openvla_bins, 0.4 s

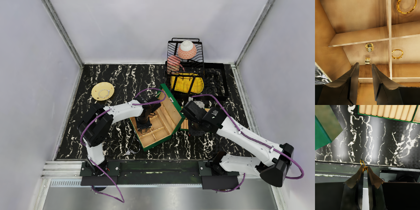R 167 133 834, -8 15 99, 100 -2 8, 7. L -82 146 984, -12 42 90, 96 -18 21, 22. Camera 955, -1 -51 -86

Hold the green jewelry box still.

92 135 124 134 133 124 0 119 108 111 132 133 116 71
